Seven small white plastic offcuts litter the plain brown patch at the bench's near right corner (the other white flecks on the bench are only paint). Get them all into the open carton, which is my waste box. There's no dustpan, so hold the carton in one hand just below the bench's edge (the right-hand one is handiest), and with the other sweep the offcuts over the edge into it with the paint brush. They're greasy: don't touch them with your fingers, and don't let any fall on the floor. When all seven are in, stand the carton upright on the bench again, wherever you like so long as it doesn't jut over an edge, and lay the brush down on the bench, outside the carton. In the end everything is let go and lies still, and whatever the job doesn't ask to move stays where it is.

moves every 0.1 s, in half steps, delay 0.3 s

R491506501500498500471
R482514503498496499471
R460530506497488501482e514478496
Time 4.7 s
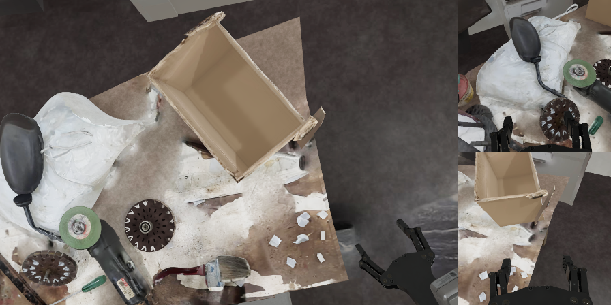C581 R542650225456558569584500553072e552642108 L329651180514559580598502481072e364642069

R442544511496484501500e519472500
R424564509492478499500
R408568510493474502500
R405566509493474502500
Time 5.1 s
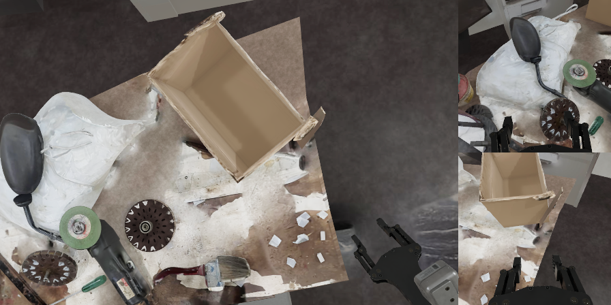C581 R537654226453558566582501558044e553641109 L329651180514559580598502481072e364642069

R404564505494474500500
R400560497494472498500e528492538
R398556490496470499500e528492543
R401552483496470499500
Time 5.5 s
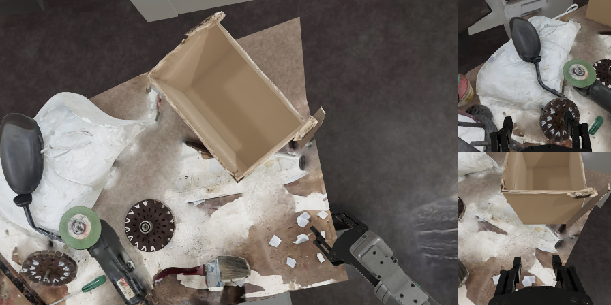C581 R520668228442561554571505570044e558639113 L329651180514559580598502481072e364642069

R403550481497472497500
R407544476499472497500
R409542470499470497500
R412540465499470496500
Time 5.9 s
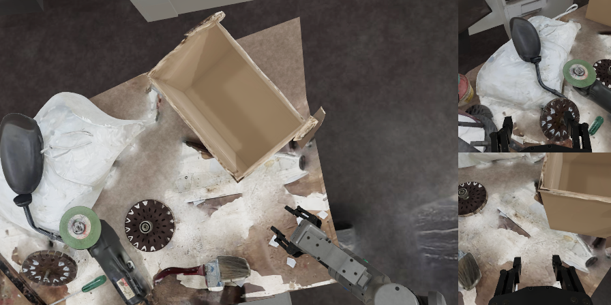C581 R500679226434564540555506583044e563638122 L329651180514559580598502481072e364642069

R416538460501470496500
R421534458501472496500
R424532456501472496500
R429528454503472497500
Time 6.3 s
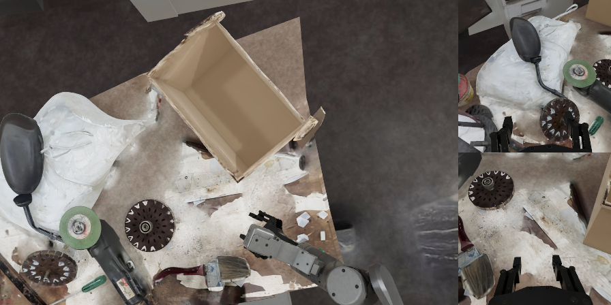C581 R481688220429566525537505593044e566638133 L329651180514559580598502481072e364642069

R434528451503472497500
R437528442503470497500
R439528436503470497500
R441528428503468497500
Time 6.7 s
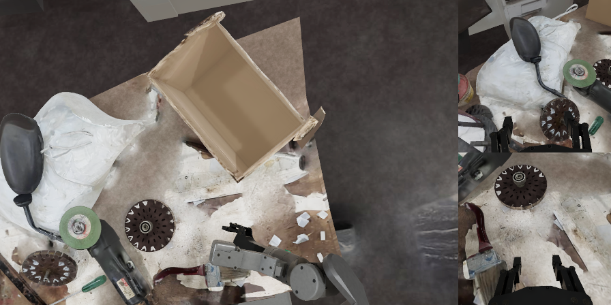C581 R467696210427568512519503598044e567640143 L329651180514559580598502481072e364642069

R440528424503468499500
R449522435503474499500
R456518446501478498500
R472510464501484498500
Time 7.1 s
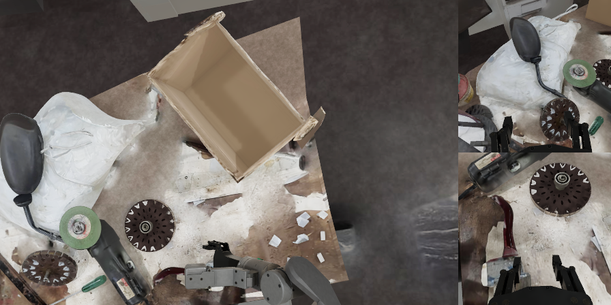C581 R455703197429570497497500600044e565644149 L329651180514559580598502481072e364642069

R481506479502490501500
R492504491
R497502497
hold
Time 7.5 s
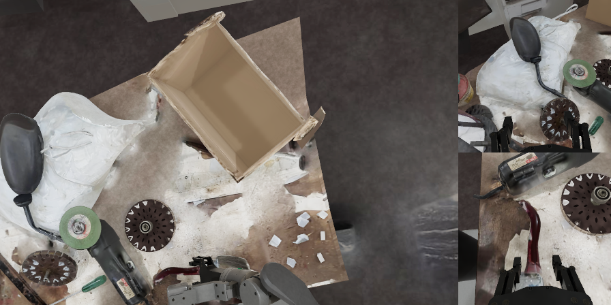C581 R448706187431571488483499598044e561649152 L329651180514559580598502481072e364642069

hold
R496506499
R494512498
R491528495498502499500
R487540496
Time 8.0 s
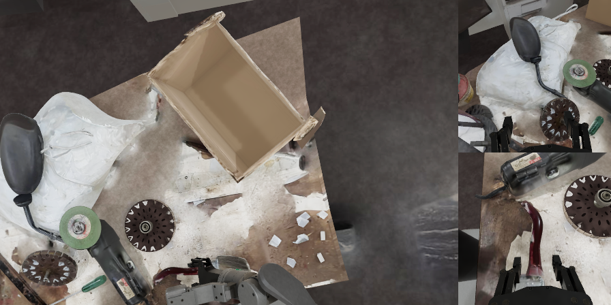C581 R447707186431571488481499598044e561649152 L329651180514559580598502481072e364642069

R483544493500504500500
R483542494
R488532492
R493522496
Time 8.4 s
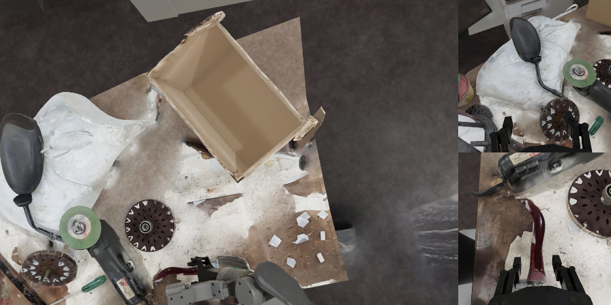C581 R445713186431571488483499598044e558652152 L329651180514559580598502481072e364642069

R496510499
hold
hold
hold
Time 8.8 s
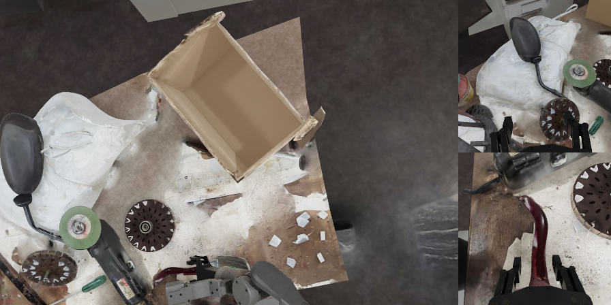C581 R443718185431571489483499599044e556655150 L329651180514559580598502481072e364642069

R499500502500502500460 L506500506501500496470
R499500502500502500460 L513502513502502492470
R500500500500500500469 L529504528504504482481e485490501
R500500500500500500480 L540504540505506477500e479492508
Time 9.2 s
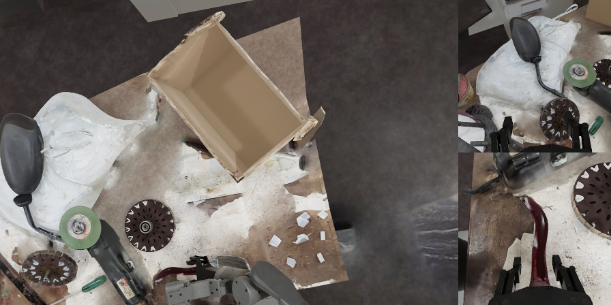C581 R443719185431571489484499599038e556655150 L330651180515559580598501481067e363642069

R500496500500500500480 L553512551506508468500
R500492500500500500480 L564510563508510461500
R503476503 L569508566508512461500
R507464504 L570508564508510461500
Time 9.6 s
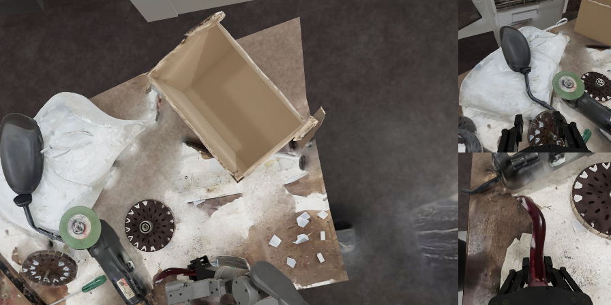C581 R443719185431571489484499599021e556655150 L336652186525553581597488478044e361642071

R510450516498500506490 L573508559505510459500e478522535
R511442525496500507490 L576510556500512460500e474514534
R512442540495500509490 L579516549495516463500
R511442550496498511490 L584514546491516461500
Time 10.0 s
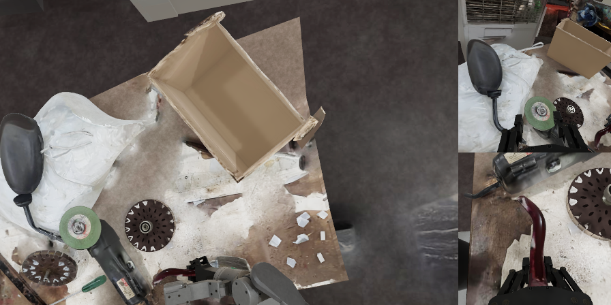C581 R443713186430571489484499599021e557654151 L351653199544538581588462470044e357649079

R514446559496500513490 L585514542489516463500
R514446559494500513490 L586514538488516465500e471504539
R514448559494500513490 L587518530485518468500e464490534
R514446561496500513490 L586528519480520472500
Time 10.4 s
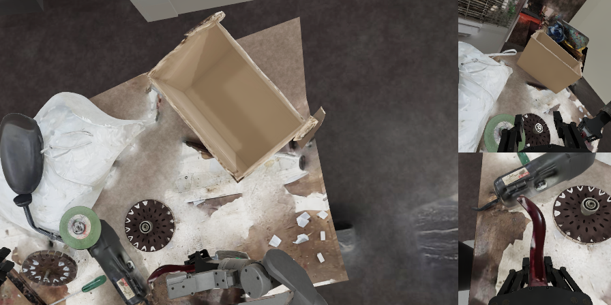C581 R445701193425564485483503599021e558652154 L367655209561526575570438465044e353653087

R512454554496502511490 L587528511475520473500
R509460545496502511490 L589528505475520473500e468492542
R505472529498500508490e507484525 L586530500474520477500e460480540
R504482520e511478525 L580542492468522481500
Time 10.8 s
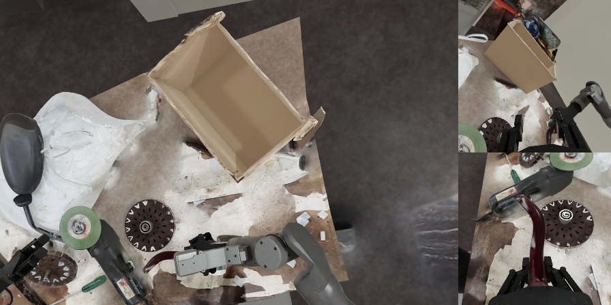C581 R448691204419556482482507598021e558652159 L385659214575518564548419466044e347654095

R505494510 L575540482468522483500
R501498504 L571540477469522486500e470484541
R502500501 L564540470468522488500e464474541
Re510484509 L558548464466522493500
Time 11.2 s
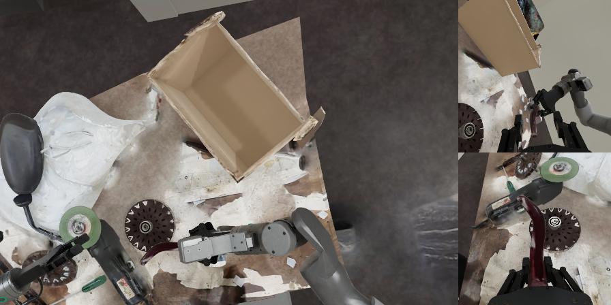C581 R449686209417552481482507598021e558650163 L402665214586516548529406479044e342653104

Re513480511 L550540468473520493500
L542530476477516495500e482486536
L528518486485510495500e476476530
L514516490492506499500
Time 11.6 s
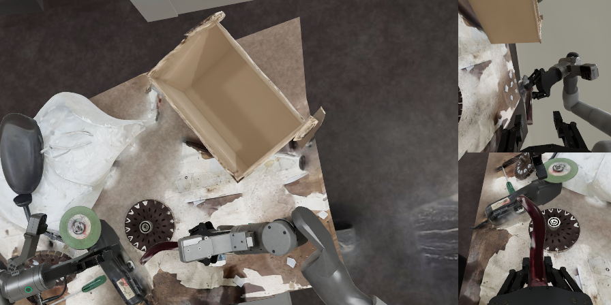C581 R449685209416552481482507598021e559649164 L415673207594517530519402498044e338651111

L506508496
L501504498
hold
hold
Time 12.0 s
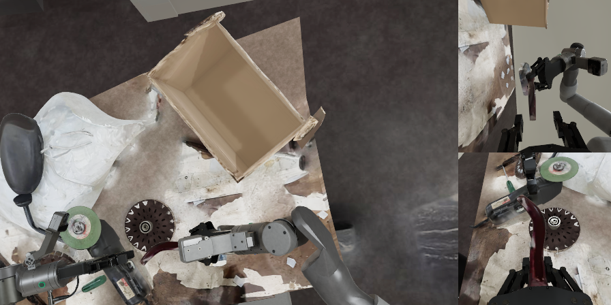C581 R449686209417552481482507598021e560647164 L420677204596517523515401507044e335649116

L508504501
L516506503
L534508507499498502500e497498516
L548510509e498500520
L553512505499500504500
